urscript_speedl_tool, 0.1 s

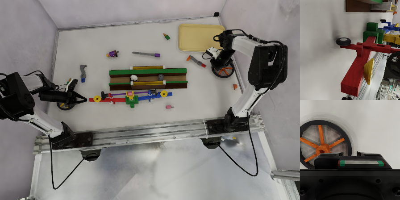R 367 842 511, 0 100 2, -89 1 -45, 27. L -355 811 313, 86 50 5, 50 -87 3, 0. Camera 885, -1 93 36, 100 2 0

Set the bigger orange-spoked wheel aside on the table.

speedl(in_tool([0.002, 0.003, 0.028, 0.00, 0.00, 0.00]), a=5) # right
rq_move(182) # right
speedl(in_tool([0.000, 0.000, 0.000, 0.00, 0.00, 0.00]), a=5) # left
rq_move(255) # left
